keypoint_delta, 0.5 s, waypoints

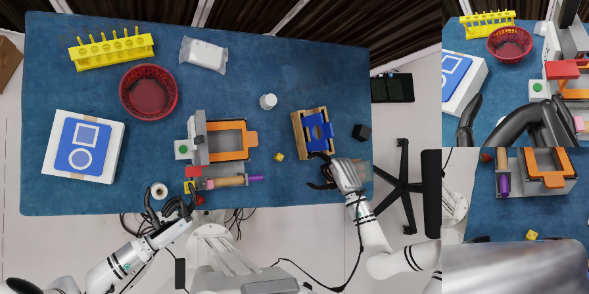R 498 813 -17, -67 74 4, 1 -5 100, 72, tips -15 84 133, -28 143 148, -26 72 85, -38 80 64, -56 81 57. L 61 736 -57, -8 64 76, 100 0 10, 91, tips 31 76 130, 47 158 138, 41 79 83, 54 82 67, 68 86 54. Camera 949, 25 97 6, 97 -25 0

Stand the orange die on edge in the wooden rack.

R388569612467445477449453468 L500500500507500501494500499t500501500i500499500
